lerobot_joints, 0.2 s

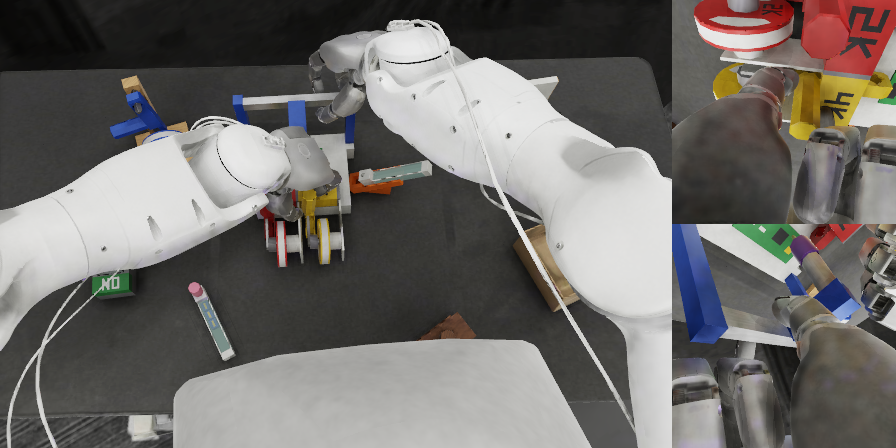R joints 94 -3 -47 43 -45 7 -1, 624 41 152, -3 34 -94, -100 -7 0, 28, tips -40 -75 199, -37 -109 196, -16 -72 106, 1 -77 95, 21 -84 84. L joints 82 -29 -21 75 -110 12 7, 499 65 78, 4 9 -99, 76 -65 -3, 33, tips -45 74 198, -44 116 198, -17 71 106, 1 78 96, 18 81 87. Camera 158 26 840, 37 0 -93, -1 -100 0
{"right_j1.pos": 94.3, "right_j2.pos": -2.6, "right_j3.pos": -46.7, "right_j4.pos": 42.9, "right_j5.pos": -45.0, "right_j6.pos": 6.5, "right_j7.pos": -0.9, "right_grip.pos": 29, "right_thumb_x.pos": -40.2, "right_thumb_y.pos": -74.8, "right_thumb_z.pos": 199.0, "right_index_x.pos": -36.8, "right_index_y.pos": -109.4, "right_index_z.pos": 196.1, "right_middle_x.pos": -16.2, "right_middle_y.pos": -72.1, "right_middle_z.pos": 106.2, "right_ring_x.pos": 1.4, "right_ring_y.pos": -77.1, "right_ring_z.pos": 94.5, "right_little_x.pos": 20.8, "right_little_y.pos": -84.2, "right_little_z.pos": 84.2, "left_j1.pos": 81.7, "left_j2.pos": -29.2, "left_j3.pos": -20.5, "left_j4.pos": 75.3, "left_j5.pos": -109.6, "left_j6.pos": 11.9, "left_j7.pos": 6.7, "left_grip.pos": 33, "left_thumb_x.pos": -45.5, "left_thumb_y.pos": 74.2, "left_thumb_z.pos": 198.4, "left_index_x.pos": -43.8, "left_index_y.pos": 115.9, "left_index_z.pos": 198.0, "left_middle_x.pos": -17.2, "left_middle_y.pos": 71.4, "left_middle_z.pos": 105.5, "left_ring_x.pos": 0.6, "left_ring_y.pos": 78.1, "left_ring_z.pos": 96.4, "left_little_x.pos": 18.3, "left_little_y.pos": 80.9, "left_little_z.pos": 86.6}

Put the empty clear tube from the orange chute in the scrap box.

{"right_j1.pos": 96.5, "right_j2.pos": -3.9, "right_j3.pos": -46.5, "right_j4.pos": 45.4, "right_j5.pos": -44.8, "right_j6.pos": 6.8, "right_j7.pos": -1.3, "right_grip.pos": 32, "right_thumb_x.pos": -39.9, "right_thumb_y.pos": -75.6, "right_thumb_z.pos": 198.7, "right_index_x.pos": -36.6, "right_index_y.pos": -108.6, "right_index_z.pos": 195.8, "right_middle_x.pos": -16.2, "right_middle_y.pos": -72.1, "right_middle_z.pos": 106.2, "right_ring_x.pos": 1.4, "right_ring_y.pos": -77.1, "right_ring_z.pos": 94.5, "right_little_x.pos": 20.7, "right_little_y.pos": -84.2, "right_little_z.pos": 84.1, "left_j1.pos": 83.2, "left_j2.pos": -30.3, "left_j3.pos": -20.0, "left_j4.pos": 77.7, "left_j5.pos": -109.0, "left_j6.pos": 13.5, "left_j7.pos": 6.3, "left_grip.pos": 36, "left_thumb_x.pos": -45.2, "left_thumb_y.pos": 74.7, "left_thumb_z.pos": 198.3, "left_index_x.pos": -43.6, "left_index_y.pos": 115.4, "left_index_z.pos": 197.9, "left_middle_x.pos": -17.2, "left_middle_y.pos": 71.4, "left_middle_z.pos": 105.5, "left_ring_x.pos": 0.6, "left_ring_y.pos": 78.0, "left_ring_z.pos": 96.4, "left_little_x.pos": 18.3, "left_little_y.pos": 80.9, "left_little_z.pos": 86.6}
